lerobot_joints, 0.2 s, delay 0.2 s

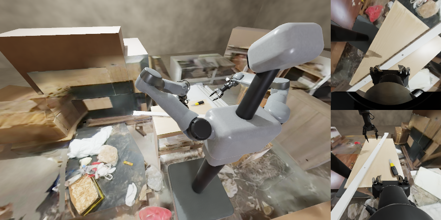R joints 33 37 -83 58 54 7 -75, 577 -251 100, 3 67 -74, 100 -1 3, 71. L joints 117 53 -72 -110 70 -46 2, 448 114 95, 12 -16 -98, 81 59 0, 89. Camera -317 438 867, 72 -15 -68, -20 -98 1
{"right_j1.pos": 33.0, "right_j2.pos": 36.8, "right_j3.pos": -82.9, "right_j4.pos": 58.1, "right_j5.pos": 54.3, "right_j6.pos": 7.0, "right_j7.pos": -74.9, "right_grip.pos": 79, "left_j1.pos": 117.0, "left_j2.pos": 53.3, "left_j3.pos": -71.6, "left_j4.pos": -109.6, "left_j5.pos": 70.0, "left_j6.pos": -45.9, "left_j7.pos": 1.6, "left_grip.pos": 100}

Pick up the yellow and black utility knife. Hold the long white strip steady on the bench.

{"right_j1.pos": 29.3, "right_j2.pos": 51.3, "right_j3.pos": -83.5, "right_j4.pos": 41.4, "right_j5.pos": 57.1, "right_j6.pos": 12.7, "right_j7.pos": -82.0, "right_grip.pos": 76, "left_j1.pos": 118.2, "left_j2.pos": 63.9, "left_j3.pos": -66.7, "left_j4.pos": -102.3, "left_j5.pos": 96.1, "left_j6.pos": -32.9, "left_j7.pos": -25.1, "left_grip.pos": 93}
